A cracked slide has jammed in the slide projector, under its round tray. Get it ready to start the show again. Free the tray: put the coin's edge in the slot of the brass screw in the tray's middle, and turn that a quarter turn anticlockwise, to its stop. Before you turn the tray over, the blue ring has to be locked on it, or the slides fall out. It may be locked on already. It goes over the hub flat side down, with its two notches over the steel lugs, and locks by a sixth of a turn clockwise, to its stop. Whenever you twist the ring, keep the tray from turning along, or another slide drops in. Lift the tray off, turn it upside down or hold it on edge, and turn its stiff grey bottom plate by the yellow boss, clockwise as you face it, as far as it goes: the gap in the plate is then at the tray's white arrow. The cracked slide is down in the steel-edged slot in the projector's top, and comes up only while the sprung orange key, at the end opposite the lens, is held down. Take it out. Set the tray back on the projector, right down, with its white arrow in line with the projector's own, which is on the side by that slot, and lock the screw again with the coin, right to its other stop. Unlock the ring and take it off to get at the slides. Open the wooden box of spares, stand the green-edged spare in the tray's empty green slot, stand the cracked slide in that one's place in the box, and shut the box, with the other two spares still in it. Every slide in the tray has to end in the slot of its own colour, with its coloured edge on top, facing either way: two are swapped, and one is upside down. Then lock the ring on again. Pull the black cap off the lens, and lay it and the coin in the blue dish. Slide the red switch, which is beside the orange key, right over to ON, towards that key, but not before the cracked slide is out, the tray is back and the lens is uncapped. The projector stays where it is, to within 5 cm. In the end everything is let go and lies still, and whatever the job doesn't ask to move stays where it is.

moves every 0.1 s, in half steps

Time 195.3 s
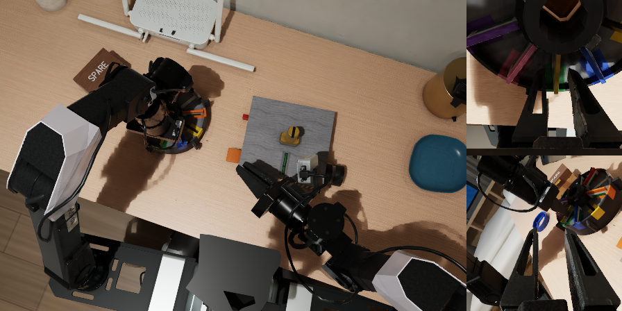C577 R502692291427510568549576542022 L460724314501600500597499475020

L500514502
L500516500
L500512500
L498506500
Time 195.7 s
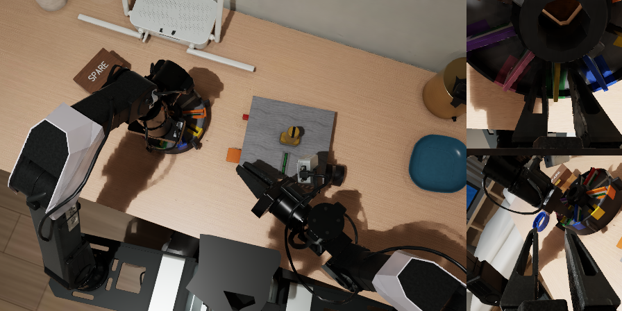C577 R502692291427510568549576542022 L461726314501600500597499476020

hold
hold
hold
L500500502500498500480
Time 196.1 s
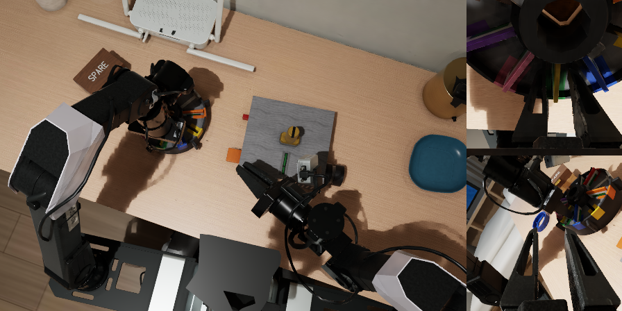C577 R502692291427510568549576542022 L461726314501600500597499476014

L500500502500498500480
L500500500500500500493
hold
hold
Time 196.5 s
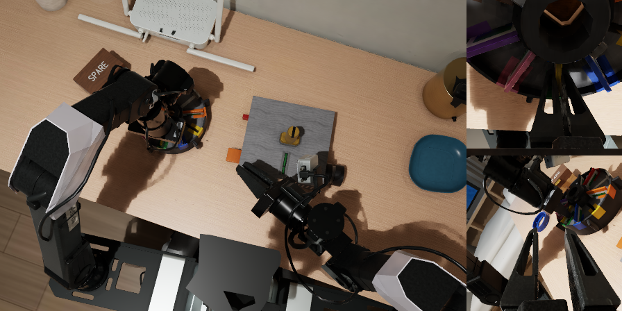C577 R502692291427510568549576542022 L461726314500600500597500476004

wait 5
L500494500
L500488500
L500468500
L500452500
L500434502
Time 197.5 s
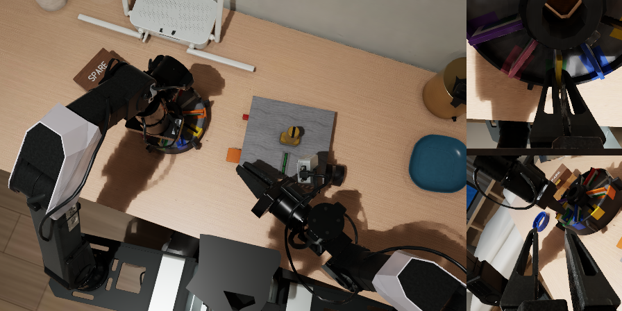C577 R502692291427510568549576542022 L460720313499600499597500476004

L502422502
L507428503502494498498
L509440502502488498498
L513466501502478500498
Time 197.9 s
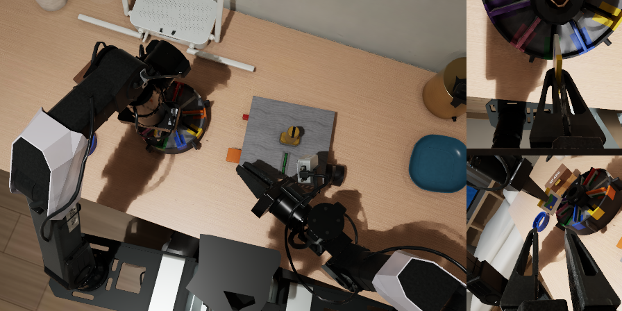C577 R502692291427510568549576542022 L461707314500600501599500483004

L517486502500468500498
L517500502498466500498
L517504502498464500498
L519506502498464500498
